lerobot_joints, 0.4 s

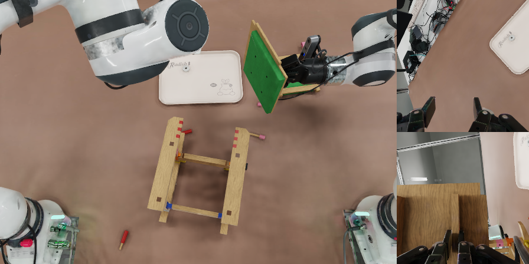R joints -25 18 36 -143 94 99 -63, 390 -169 242, -6 100 5, -11 5 -99, 10. L joints -5 -10 -54 -112 34 101 -23, 384 161 424, 53 38 -76, -50 -58 -64, 53. Camera -82 7 1034, 35 2 -94, -1 -100 -2
{"right_j1.pos": -24.8, "right_j2.pos": 18.5, "right_j3.pos": 35.6, "right_j4.pos": -142.8, "right_j5.pos": 94.4, "right_j6.pos": 99.2, "right_j7.pos": -63.4, "right_grip.pos": 12, "left_j1.pos": -4.6, "left_j2.pos": -10.3, "left_j3.pos": -54.5, "left_j4.pos": -112.4, "left_j5.pos": 34.0, "left_j6.pos": 101.1, "left_j7.pos": -22.6, "left_grip.pos": 63}

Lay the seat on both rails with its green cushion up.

{"right_j1.pos": -20.2, "right_j2.pos": 28.1, "right_j3.pos": 38.8, "right_j4.pos": -134.9, "right_j5.pos": 101.7, "right_j6.pos": 99.5, "right_j7.pos": -61.6, "right_grip.pos": 0, "left_j1.pos": -5.8, "left_j2.pos": 2.8, "left_j3.pos": -65.0, "left_j4.pos": -104.9, "left_j5.pos": 49.9, "left_j6.pos": 88.9, "left_j7.pos": -41.8, "left_grip.pos": 63}
